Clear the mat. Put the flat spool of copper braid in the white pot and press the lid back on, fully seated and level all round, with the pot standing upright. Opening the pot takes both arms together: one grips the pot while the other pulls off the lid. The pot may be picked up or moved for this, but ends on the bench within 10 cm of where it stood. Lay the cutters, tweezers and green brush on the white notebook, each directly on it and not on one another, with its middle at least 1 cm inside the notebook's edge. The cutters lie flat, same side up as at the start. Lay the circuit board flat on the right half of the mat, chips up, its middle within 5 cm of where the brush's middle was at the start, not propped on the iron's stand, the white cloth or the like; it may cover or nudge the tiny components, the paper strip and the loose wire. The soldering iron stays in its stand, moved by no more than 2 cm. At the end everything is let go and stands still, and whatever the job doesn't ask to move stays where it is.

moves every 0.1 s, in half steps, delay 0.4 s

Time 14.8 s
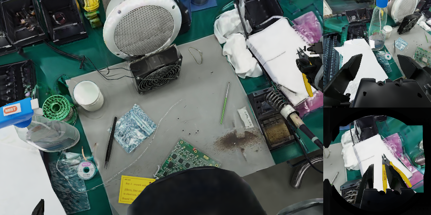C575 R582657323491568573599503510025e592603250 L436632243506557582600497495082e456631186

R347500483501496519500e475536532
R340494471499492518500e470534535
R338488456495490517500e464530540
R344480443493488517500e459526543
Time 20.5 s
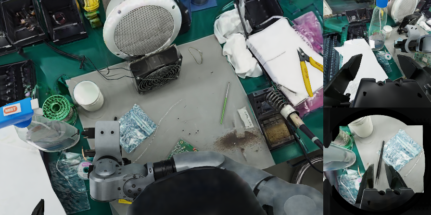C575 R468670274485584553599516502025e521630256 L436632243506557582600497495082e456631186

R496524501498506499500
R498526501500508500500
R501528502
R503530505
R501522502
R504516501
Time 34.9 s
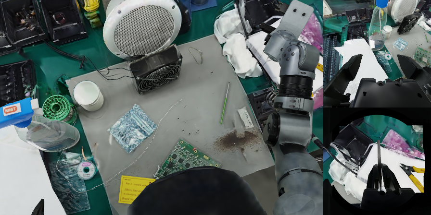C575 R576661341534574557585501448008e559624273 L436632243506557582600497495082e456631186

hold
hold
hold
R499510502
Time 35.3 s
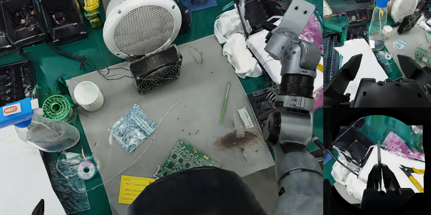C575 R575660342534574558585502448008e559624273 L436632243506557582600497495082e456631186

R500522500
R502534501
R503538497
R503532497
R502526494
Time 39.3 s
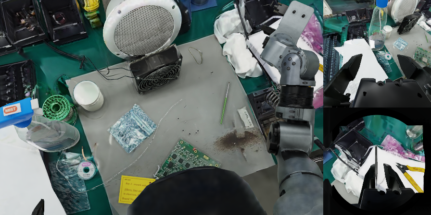C575 R573659337539568562586496450019e561629267 L436632243506557582600497495082e456631186

R398544389481476516500e512528439
R405538385479476517500e511522443
R420532389477480517500e508518448
R438524408480484513500e505512460
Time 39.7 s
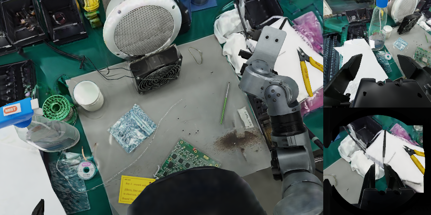C575 R558664324531570564592494462019e564636257 L436632243506557582600497495082e456631186

R462518436485490510500e502508471
R482512466490496506500e500504484
R496508484
R501508490
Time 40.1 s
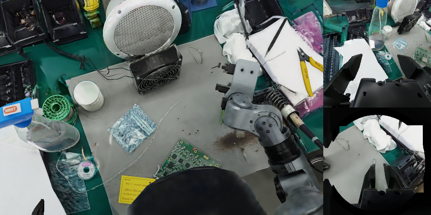C575 R544669306517580558597498474019e566639249 L436632243506557582600497495082e456631186

R502508492
R502506492
R502506492
R504506495
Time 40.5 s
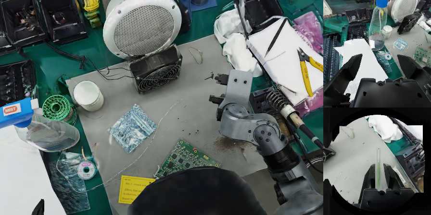C575 R542670302514582556597500477019e566639247 L436632243506557582600497495082e456631186

R503504497
hold
hold
hold
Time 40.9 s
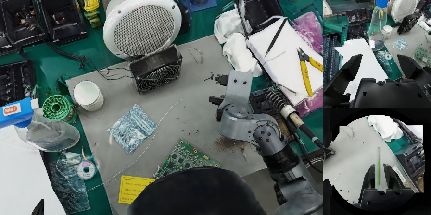C575 R542670302514582555597499476019e566639246 L436632243506557582600497495082e456631186

hold
hold
R499512498
R497524497500502500500
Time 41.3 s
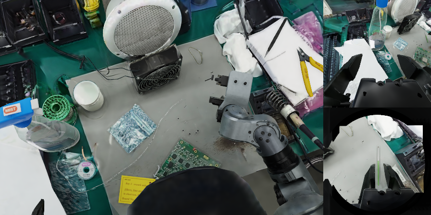C575 R542671301514582555597499476019e566640246 L436632243506557582600497495082e456631186

R497534497
R498526499
R500518500
R500514500
R500514500
R500514500
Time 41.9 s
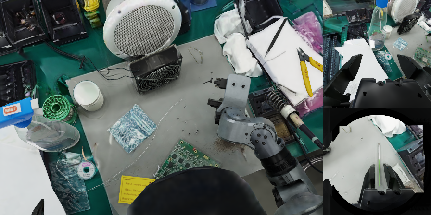C575 R541675301514583554597500475019e566640244 L436632243506557582600497495082e456631186

R500510500
R500506500
R499504498501500498482
R499504498501500498482
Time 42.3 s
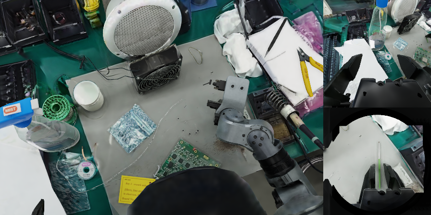C575 R541677301514583555597500475019e565640244 L436632243506557582600497495082e456631186

R497504497499500498494
R499504498
R499504496
R499504496
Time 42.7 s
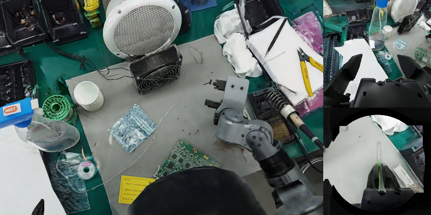C575 R542677301515582555597500474004e565641244 L436632243506557582600497495082e456631186

R499504498
R499504498
R501470498
R501434498
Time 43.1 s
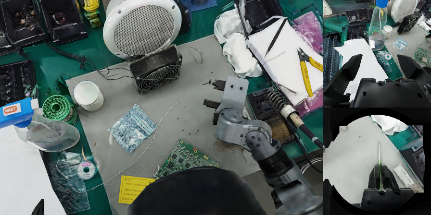C575 R542677301516582555597499474004e565640245 L436632243506557582600497495082e456631186

R519402522501482502498
R545390548503468505498
R536426537501472504498
R510462515500486506498
R495490503500498506498
R500490506
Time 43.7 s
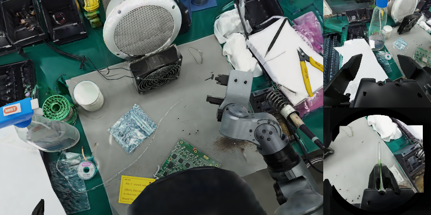C575 R546665304513582556598496483004e568638248 L436632243506557582600497495082e456631186

R502490507
R502490507
R500492506
R501494504
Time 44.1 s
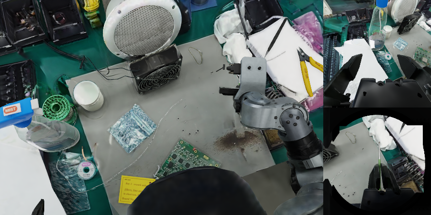C575 R547661305508583556599498489004e573634252 L436632243506557582600497495082e456631186

R501496502
hold
hold
hold
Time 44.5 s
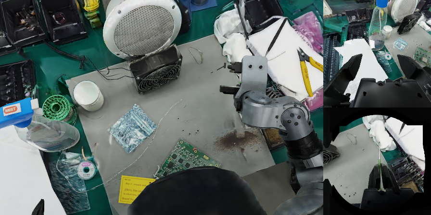C575 R547660306507582556599499489004e572634253 L436632243506557582600497495082e456631186

hold
R503500505e499500502
R510500517502506499498e498498508
R524500535505512497498e496494515
R541500555507518496498e496492522
R556498567508524494498e493488527
R569498575508526492498e491484533
R579498575506530493498e491482535
R586498573506530493498e490478537
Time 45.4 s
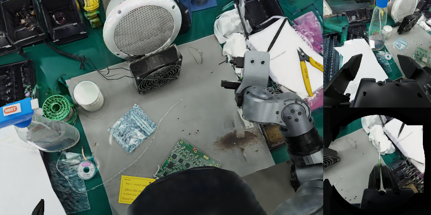C575 R549659311509581559599500484004e572633255 L436632243506557582600497495082e456631186

R588500565504530495498e489476539
R588504557499528496498e490472537
R585508546497526497498e488470538
R578512534492522498498e489470534
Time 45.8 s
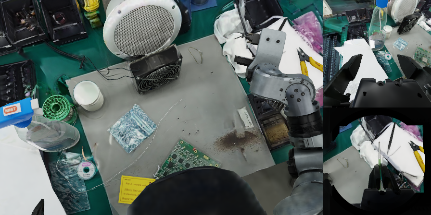C575 R560658325520577561595500469004e570630261 L436632243506557582600497495082e456631186

R566516522490520499498e490470530
R555516513489516501498e490470528
R540520505489512503498e492474523
R531516500491508504498e493478517
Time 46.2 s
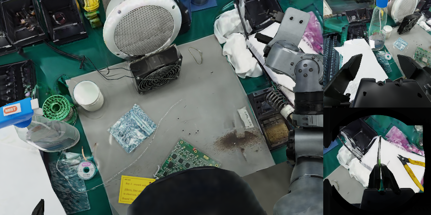C575 R573658334529577557589500455004e568625267 L436632243506557582600497495082e456631186

R521512498491504502498e496482514
R515508498494502500498e497488510
R509502498e498492506
R506498500
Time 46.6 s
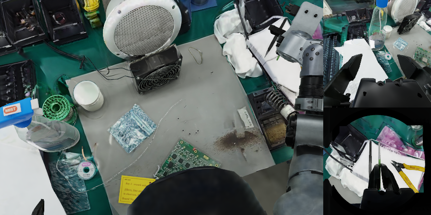C575 R580661336530581550585501448004e567621272 L436632243506557582600497495082e456631186

R504496501
R503496503
R503496503
hold
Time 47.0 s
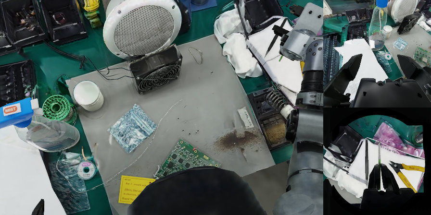C575 R581662336529583548585501447004e566619273 L436632243506557582600497495082e456631186

hold
hold
hold
hold
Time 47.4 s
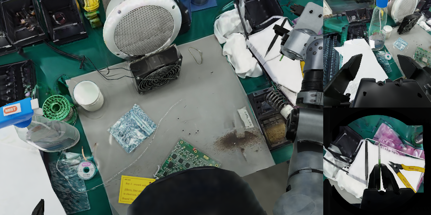C575 R582662336530583548585500447004e566619273 L436632243506557582600497495082e456631186

hold
R500512500
R500524500
R500526500
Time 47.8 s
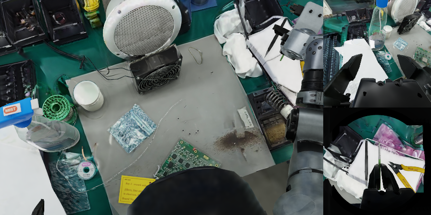C575 R582662336530582548585499447004e566619273 L436632243506557582600497495082e456631186

R499528496
R499524496
R499518496
R499512496
R499508496498500499514
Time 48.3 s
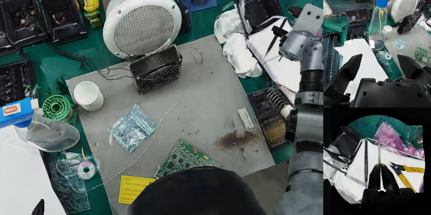C575 R582664337530582549585500447004e566619273 L436632243506557582600497495082e456631186

R499508496498500499512
R499508496498500499508
R499508496
R499504496
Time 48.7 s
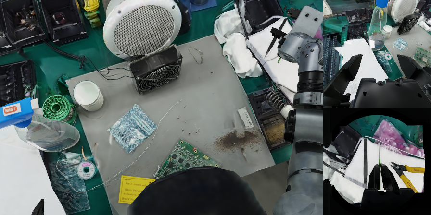C575 R582666337531582549585500447006e566620273 L436632243506557582600497495082e456631186

hold
R498468499
R498434499
R464402511506484508540
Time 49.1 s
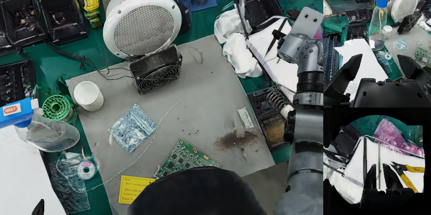C575 R582666336531582548585499447015e566620273 L436632243506557582600497495082e456631186

R432390521513470512540
R442426515512474509540
R471460509509486505535
R491488504503496503522
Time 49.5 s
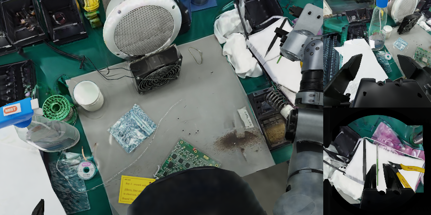C575 R581658336531582548586498448028e566619273 L436632243506557582600497495082e456631186

R493494502501498502509
R496496501
R495496503
R495494503
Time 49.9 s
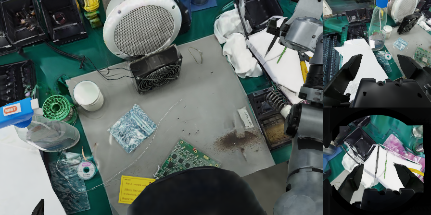C575 R574649338523581555591503458081e566617274 L436632243506557582600497495082e456631186

R497496503
R499498502
hold
hold
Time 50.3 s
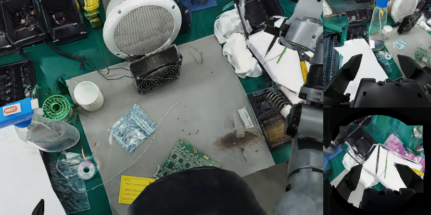C575 R574649338522581555591503459081e566617274 L436632243506557582600497495082e456631186

L507504506499504498500e498498501
L528514520495516488500e488494505
L557530536490532476500e476488510
L587544545481546464500e469484516
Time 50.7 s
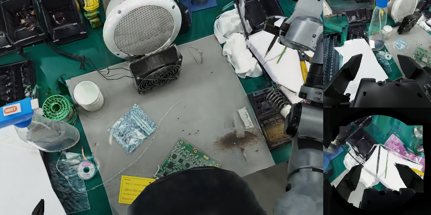C575 R574649338521581555591504459081e565617274 L436632243506557582600497495082e456631186

L612556537473554455500e464478519
L626562518464554449500e463476521
L628560495458550449500e468476520
L614552477456544455500e469478521
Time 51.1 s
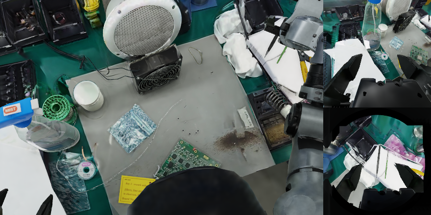C575 R574649338521581555591504459081e565617274 L443636248524560576597487481082e453629187

L591540469461534462500e476480518
L561526473472520474500e486488513
L533510486485510486500e492494506
L514500495495504495500
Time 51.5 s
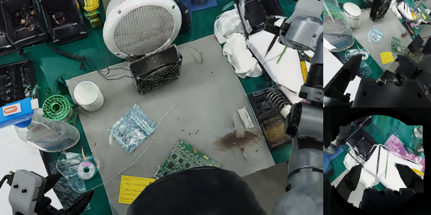C575 R574649338521581555591504459081e565617274 L462646249559564549581456461082e447625190

L506498500
L504498499
L504498501
L504496501
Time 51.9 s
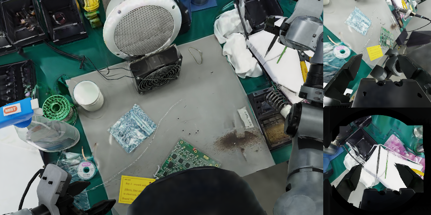C575 R574649338521581555591504459081e565617274 L469650246569563535572443461082e445623191

hold
hold
hold
hold
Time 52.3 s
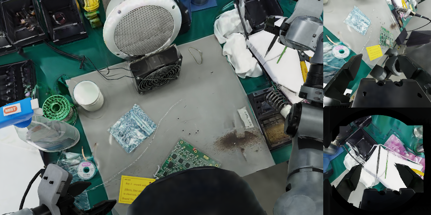C575 R574649338521581555591504459081e565617274 L470650246569563535572443460082e445623192

L501502502e499500502
L505506504500502500500e498502506
L514510508500506500500e499506512
L521516514501508502500e497512518
L531522517501510502500e498516524
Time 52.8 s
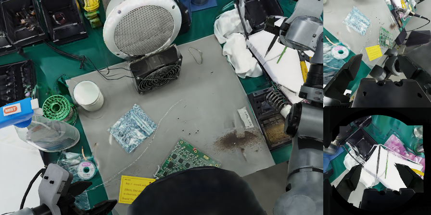C575 R574649338521581555591504459081e565617274 L470650246570563535572443460082e445624192

L540528519501512504500e498518529
L549530519502516507500e497518534
L555532519504520507500e498518539
L562532517504522509500e499518543
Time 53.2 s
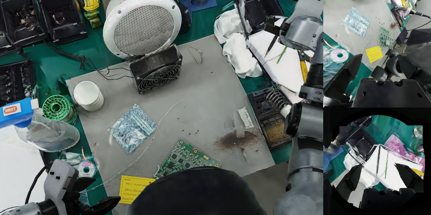C575 R574649338521581555591504459081e565617274 L473652248570563533571444457082e444625195

L566532516505524512500e499518549
L568530510505526514500e500516552
L567530506506528516500e500512554
L566528501507528519500e502508554
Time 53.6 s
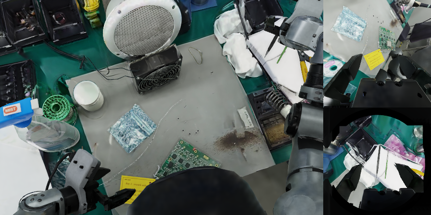C575 R574649338521581555591504459081e565617274 L481657253569566529569450448082e444628202

L564528495509530519500e502506554
L558526491511530522500e504504553
L549526486513530522500e504500553
L542524484512528524500e504496553
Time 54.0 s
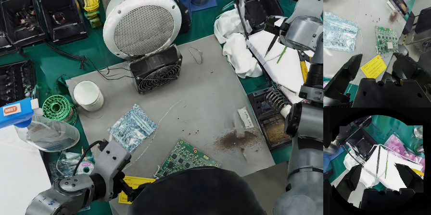C575 R574649338521581555591504459081e565617274 L491661256565573523566461435082e444631211

L534522482512528524500e505494549
L528520483512526524500e506492547
L518520480513524522500e505490541
L511518484513520522500e505490535
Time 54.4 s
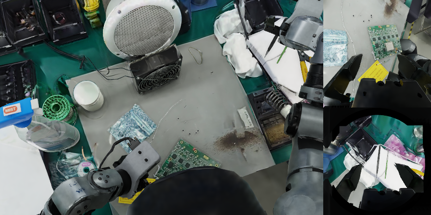C575 R574649338521581555591504459081e565617274 L499665256558580519558476422082e444631221

L508514488512518518500e506490531
L505510489508516515500e505492526
L503508490507512512500e503492519
L502504494504508507500e503494513
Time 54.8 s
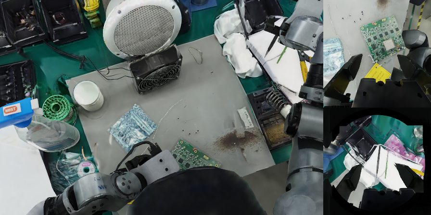C575 R574649338521581555591504459081e565617274 L502668254548586519549492413082e445629228

L503502497501506502500e502498507
hold
hold
L501498504
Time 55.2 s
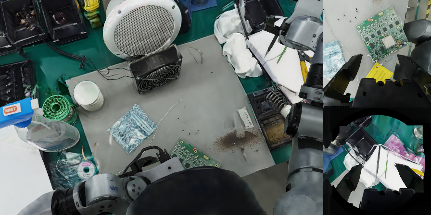C575 R574649338521581555591504459081e565617274 L502670253542589519543499410082e446628232

L501498504
hold
hold
hold
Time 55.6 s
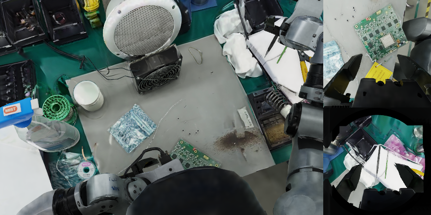C575 R574649338521581555591504459081e565617274 L502670252542589518542499409082e446628232

hold
Le490476514
Le482452526
L502502494e482434536
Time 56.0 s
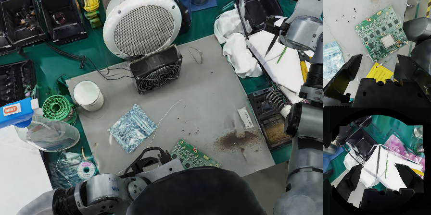C575 R574649338521581555591504459081e565617274 L502670253542589519542500409082e445627233

L505504489494498498500e488434536
L501504490494496498500
L495504495496494499500
L491500504
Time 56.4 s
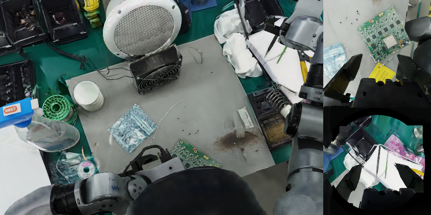C575 R574649338521581555591504459081e565617274 L503669254542588520541502409082e444622236

L493496511
L497496510
L499498504
hold
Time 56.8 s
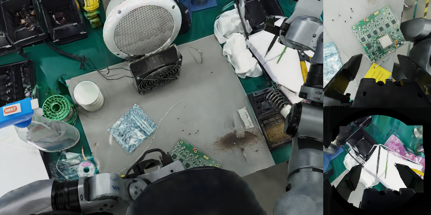C575 R574649338521581555591504459081e565617274 L503670251543589517542497409082e443617238

hold
hold
hold
hold
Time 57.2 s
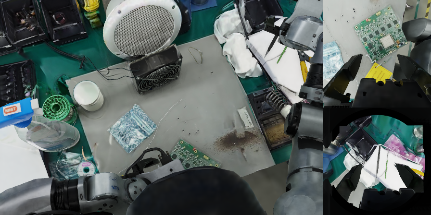C575 R574649338521581555591504459081e565617274 L503670252543588519543499410082e443616239

L499502502502502501500
L499506502502504499500
L499508504503506497500
L499508504504506495500
L501508504504506495500
L501508502504506495500
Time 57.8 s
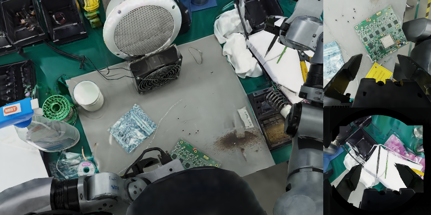C575 R574649338521581555591504459081e565617274 L503670252543588519542499409082e443616239

L501510502504506495500
L499510502504506495500
L501510502504508495500
L501508504504508495500
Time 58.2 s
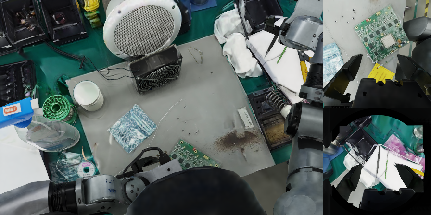C575 R574649338521581555591504459081e565617274 L503671253546587519539500408082e442616237

L501508502502506494500
L500508500
L500508500
L501510498
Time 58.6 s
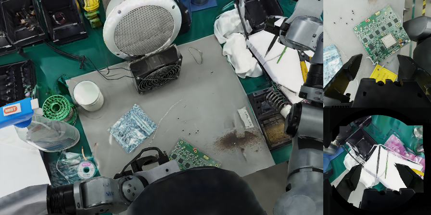C575 R574649338521581555591504459081e565617274 L503673254549585519535500407082e441616236

L500510500
L501508498
L502506499
L501508496
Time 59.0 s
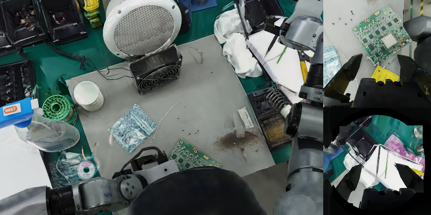C575 R574649338521581555591504459081e565617274 L502674254551584518535499406082e441616235

L501510498
L501510498
L502508499
L502508499
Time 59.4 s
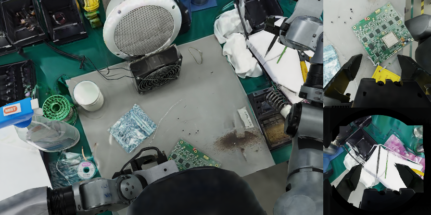C575 R574649338521581555591504459081e565617274 L502675254551584518535500406082e441617235

L502508499
L501510498
L499512496
L500500500500500500500
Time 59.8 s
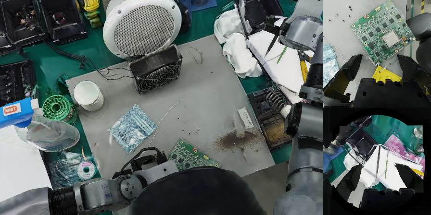C575 R574649338521581555591504459081e565617274 L502676254551584519535500406082e441617235

L500500500
hold
hold
L509502498
